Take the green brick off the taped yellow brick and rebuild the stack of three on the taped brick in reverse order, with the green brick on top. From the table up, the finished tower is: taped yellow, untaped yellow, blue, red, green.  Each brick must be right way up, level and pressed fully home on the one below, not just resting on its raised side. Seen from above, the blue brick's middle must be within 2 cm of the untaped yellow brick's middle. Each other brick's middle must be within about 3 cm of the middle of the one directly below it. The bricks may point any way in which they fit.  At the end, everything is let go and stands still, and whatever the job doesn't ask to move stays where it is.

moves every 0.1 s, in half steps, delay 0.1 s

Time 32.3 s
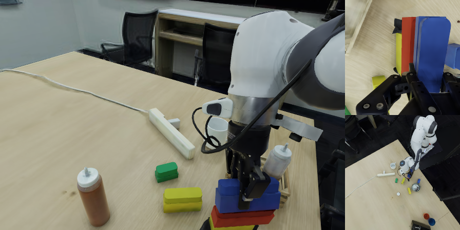C534 R537592307503594466510465407032e623449325

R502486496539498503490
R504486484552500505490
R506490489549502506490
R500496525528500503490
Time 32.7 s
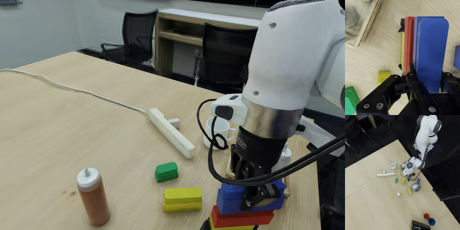C534 R537589306500600496511496401029e626447319

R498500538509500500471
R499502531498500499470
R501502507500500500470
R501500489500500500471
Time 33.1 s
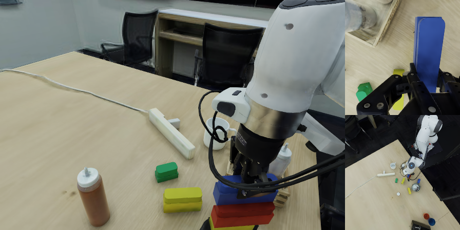C534 R537589311499600499511499401031e626446318

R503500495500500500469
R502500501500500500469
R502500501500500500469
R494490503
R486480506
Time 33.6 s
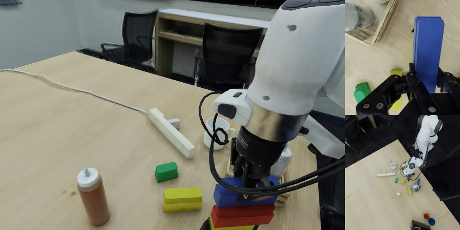C534 R537589311499600499511500401031e626446318

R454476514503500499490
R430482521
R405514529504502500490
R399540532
